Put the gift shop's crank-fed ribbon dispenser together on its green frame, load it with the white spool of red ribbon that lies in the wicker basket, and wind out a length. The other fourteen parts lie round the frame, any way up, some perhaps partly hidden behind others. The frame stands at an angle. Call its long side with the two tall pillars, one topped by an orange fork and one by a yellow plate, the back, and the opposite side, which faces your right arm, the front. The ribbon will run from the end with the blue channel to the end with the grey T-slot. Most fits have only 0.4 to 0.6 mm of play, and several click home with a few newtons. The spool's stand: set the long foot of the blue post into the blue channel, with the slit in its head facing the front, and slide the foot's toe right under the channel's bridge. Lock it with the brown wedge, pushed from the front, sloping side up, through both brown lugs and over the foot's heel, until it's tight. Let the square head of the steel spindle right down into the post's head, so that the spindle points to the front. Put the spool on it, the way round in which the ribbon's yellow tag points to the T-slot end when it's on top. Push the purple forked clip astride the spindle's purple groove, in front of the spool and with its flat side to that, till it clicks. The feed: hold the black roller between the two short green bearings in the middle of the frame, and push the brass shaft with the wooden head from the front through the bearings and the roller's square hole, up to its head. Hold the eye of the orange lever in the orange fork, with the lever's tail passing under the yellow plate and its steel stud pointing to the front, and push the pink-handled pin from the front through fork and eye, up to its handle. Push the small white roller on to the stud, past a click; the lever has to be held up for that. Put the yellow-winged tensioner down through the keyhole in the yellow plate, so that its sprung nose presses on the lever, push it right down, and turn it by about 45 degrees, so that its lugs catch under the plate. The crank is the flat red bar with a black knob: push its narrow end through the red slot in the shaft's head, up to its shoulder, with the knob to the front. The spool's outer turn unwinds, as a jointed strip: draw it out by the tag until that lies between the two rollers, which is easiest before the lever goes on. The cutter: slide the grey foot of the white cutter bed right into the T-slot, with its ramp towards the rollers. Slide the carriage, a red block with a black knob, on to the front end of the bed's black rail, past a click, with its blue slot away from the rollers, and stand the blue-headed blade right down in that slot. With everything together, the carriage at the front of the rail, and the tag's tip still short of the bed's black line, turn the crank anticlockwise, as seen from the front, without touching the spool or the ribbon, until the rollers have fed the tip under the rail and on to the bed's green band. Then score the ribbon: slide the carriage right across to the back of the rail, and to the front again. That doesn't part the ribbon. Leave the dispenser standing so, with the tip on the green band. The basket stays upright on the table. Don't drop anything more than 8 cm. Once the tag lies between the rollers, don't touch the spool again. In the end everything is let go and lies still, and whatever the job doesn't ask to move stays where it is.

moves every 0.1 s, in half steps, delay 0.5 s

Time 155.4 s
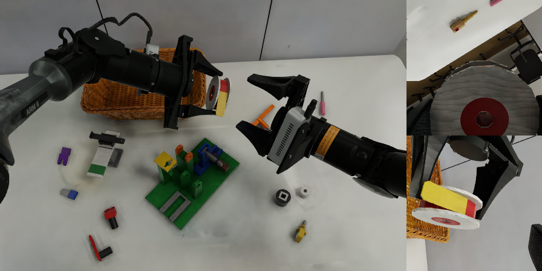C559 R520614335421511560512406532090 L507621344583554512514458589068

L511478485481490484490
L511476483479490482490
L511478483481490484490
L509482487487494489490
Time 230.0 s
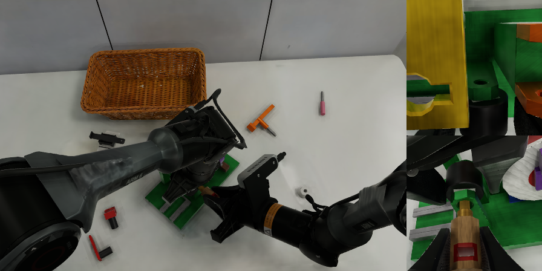C559 R505656309426547548563525573020 L494657317486598512565500576040

L504438498502502494500
L504412502507504491500
L498386504513506483500
L491370507518508477500
L473366508520514472500
L455370506522520472500
L437392507524526474500
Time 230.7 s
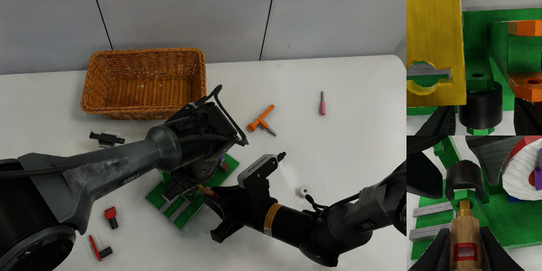C559 R505656309426547548563525573020 L495652317487598514565498576040

L429410506528530476500
L441444505523528484500
L456470504517522491500
L472486504512516495500
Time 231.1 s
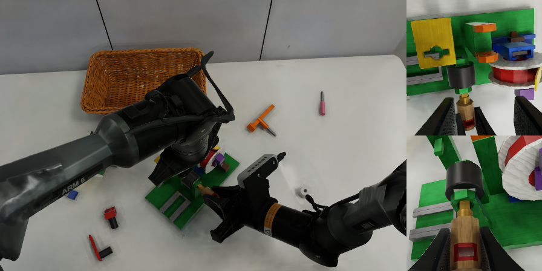C559 R505656309426547548563525573020 L494631318501597525569481570040

L480492502510512495500
L484492503508510495500
L486490503508508495500
L486490503508508497500
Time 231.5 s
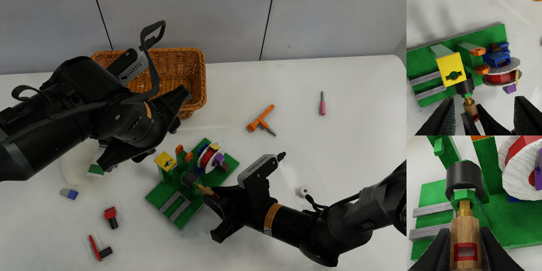C559 R505656309426547548563525573020 L482618320516592536575465557040

L486490503508508497500
L488490503506506496500
L494492504504504496500
L498492502
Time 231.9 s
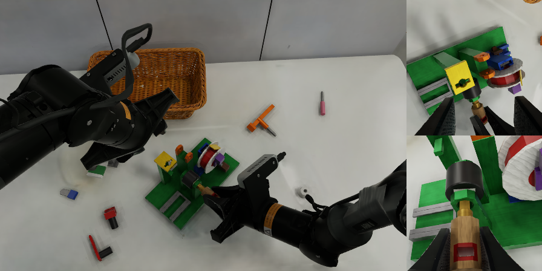C559 R505656309426547548563525573020 L478618320520590538578462549040

L500492502
L502492502
L502492502
L502492502
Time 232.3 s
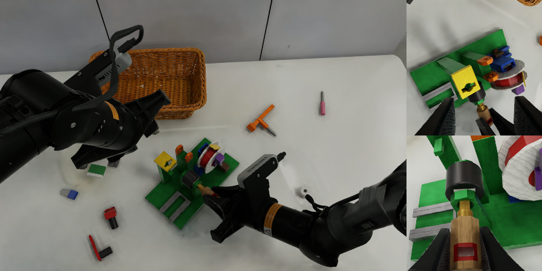C559 R505656309426547548563525573020 L475617320521589540580460545040

L502494502
L502496502
hold
hold
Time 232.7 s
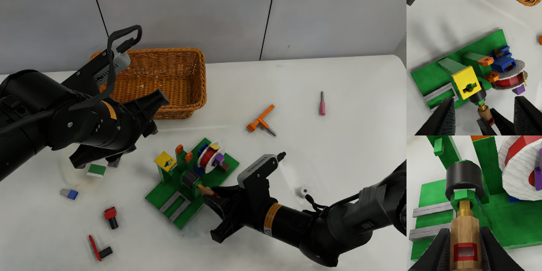C559 R505656309426547548563525573020 L475617320522589540580460545040

hold
R496500506
R493500509
R491500511
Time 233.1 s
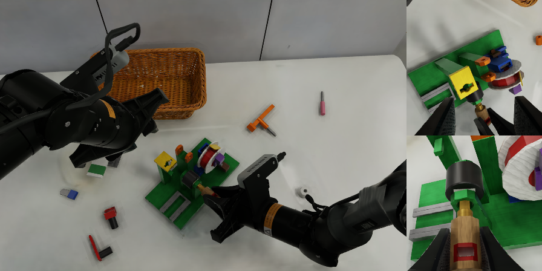C559 R505656309426547548563525573020 L475617320523588541580459544040

R487500513
R485500515
R485500513
R485498515
R483498517
R485498515
R489498511
R494498506
